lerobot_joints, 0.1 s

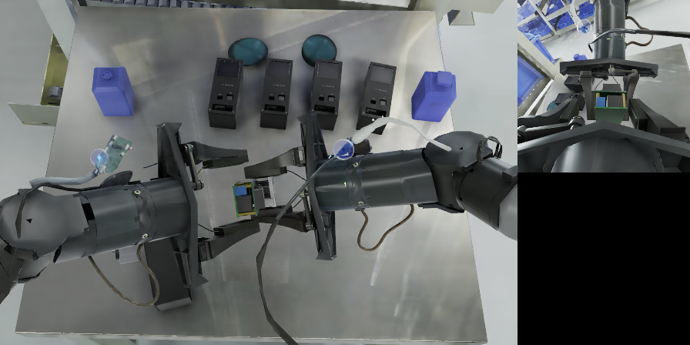R joints 28 89 -45 85 50 30, 234 10 127, 7 88 -46, 89 16 43, 34. L joints -34 65 -37 -72 28 -66, 213 33 177, 38 -79 -48, -89 -18 -42, 59. Camera -4 20 712, 41 -1 -91, 1 -100 2
{"right_j1.pos": 27.7, "right_j2.pos": 89.2, "right_j3.pos": -44.8, "right_j4.pos": 85.4, "right_j5.pos": 50.1, "right_j6.pos": 30.2, "right_grip.pos": 40, "left_j1.pos": -33.9, "left_j2.pos": 65.1, "left_j3.pos": -36.9, "left_j4.pos": -72.0, "left_j5.pos": 27.5, "left_j6.pos": -65.9, "left_grip.pos": 69}

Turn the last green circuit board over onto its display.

{"right_j1.pos": 27.7, "right_j2.pos": 89.3, "right_j3.pos": -44.8, "right_j4.pos": 85.2, "right_j5.pos": 50.1, "right_j6.pos": 30.2, "right_grip.pos": 0, "left_j1.pos": -34.3, "left_j2.pos": 65.7, "left_j3.pos": -36.5, "left_j4.pos": -72.9, "left_j5.pos": 28.0, "left_j6.pos": -65.1, "left_grip.pos": 23}
